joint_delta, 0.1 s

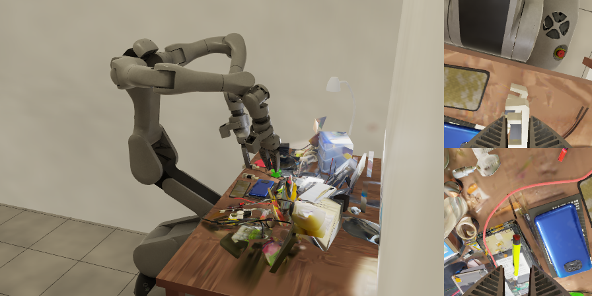R joints 14 -41 -104 -84 -121 51 -42, 608 -101 149, 15 35 -93, -92 39 0, 26. L joints -24 36 128 -123 9 12 -61, 448 94 69, 21 5 -98, -25 97 0, 22. Camera 960 -1667 815, -32 88 -34, 94 34 0

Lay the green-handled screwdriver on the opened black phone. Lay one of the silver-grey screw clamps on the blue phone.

R500500500500500500500501 L517449474564490458501489
